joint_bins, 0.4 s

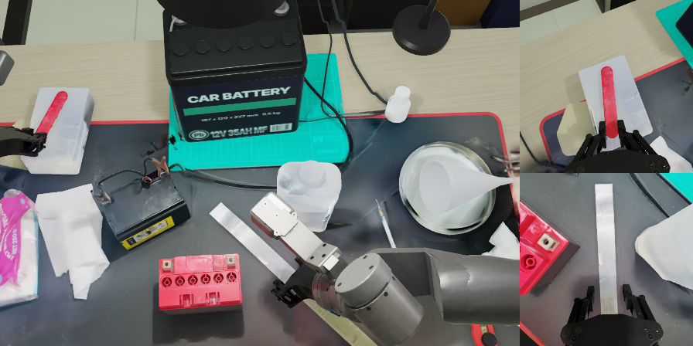R joints 66 42 -106 -123 104 32 -53, 289 -27 27, 30 29 -91, 71 -71 1, 41. L joints 74 114 -41 -89 -98 20 -3, 505 365 66, 53 -22 -82, -33 -94 3, 16. Camera 121 22 823, 38 -1 -92, -2 -100 0

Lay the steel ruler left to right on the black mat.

125 126 125 133 122 126 132 146 128 128 128 128 128 128 128 6
